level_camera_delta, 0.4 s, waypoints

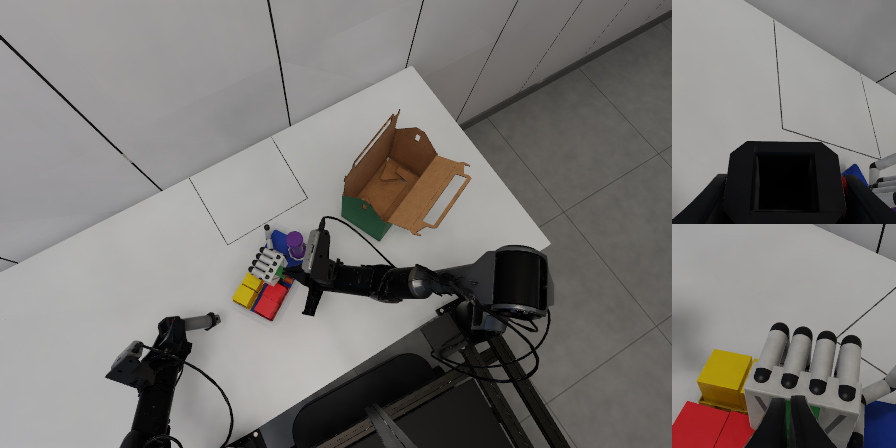R -103 869 178, -89 42 18, 20 -1 98, 0. L -334 852 56, -8 44 90, 70 -61 36, 44. Camera 1038, 0 95 31, 100 0 0

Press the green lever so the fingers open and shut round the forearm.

R497508502498500497500 L482499509503481482456
